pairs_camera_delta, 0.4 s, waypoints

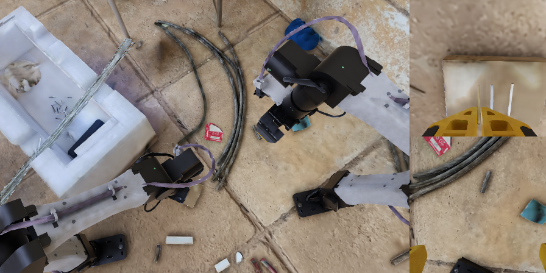R 188 -46 632, -8 23 97, 71 -67 22, 94. L -82 146 743, 8 24 97, 91 37 -17, 1. Camera 796, -3 -34 -94

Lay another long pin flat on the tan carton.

R: position x=+0 y=+0 z=+0 | L: position x=-5 y=+14 z=+13 rotation rx=-2.7 ry=-1.7 rz=+2.2 grip=-1
